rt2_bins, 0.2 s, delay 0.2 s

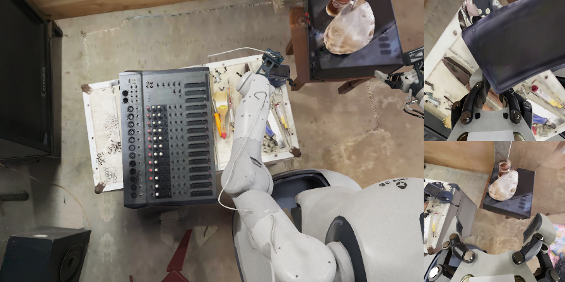R 457 -247 237, 82 11 -57, 14 -99 2, 126. L 541 116 16, 30 -31 -90, -71 -70 0, 8. Camera 210 382 1275, 12 -3 -99, -21 -98 0

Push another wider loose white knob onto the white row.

0 128 128 128 128 128 128 0 121 137 140 128 128 127 255
